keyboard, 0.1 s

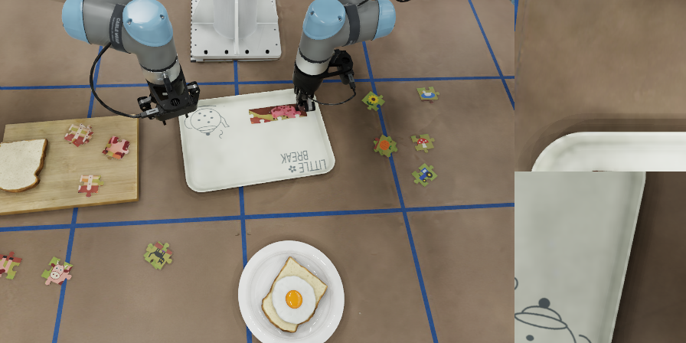R -166 763 489, -1 100 0, -92 -1 -39, 54. L 160 811 564, 0 100 0, 19 0 -98, 0. Camera 828, 5 91 41, 100 -5 0

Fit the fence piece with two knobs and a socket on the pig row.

R> a14 f1 s12 q4 L> x1
